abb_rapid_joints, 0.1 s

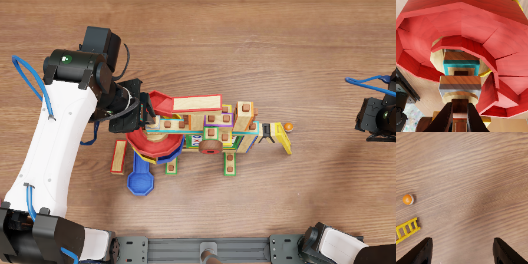R joints -21 78 74 -69 -1 -3, 270 -355 220, 28 -9 -95, -32 -95 0, 49. L joints -9 91 87 -82 27 -99, 275 131 234, 0 -46 -89, 100 -2 1, 12. Camera 26 42 910, 31 -2 -95, -1 -100 2
T_ROB_R: MoveAbsJ [-21.3,78.1,73.6,-68.8,-1.1,-2.7], vmax, fine, tool0;
T_ROB_R: g_MoveTo 49.4;
T_ROB_L: MoveAbsJ [-8.8,90.7,86.7,-81.7,27.0,-98.6], vmax, fine, tool0;
T_ROB_L: g_MoveTo 12.2;

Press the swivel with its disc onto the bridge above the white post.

T_ROB_R: g_MoveTo 49.1;
T_ROB_L: MoveAbsJ [-8.7,90.7,85.4,-80.6,26.9,-98.4], vmax, fine, tool0;
T_ROB_L: g_MoveTo 0.0;
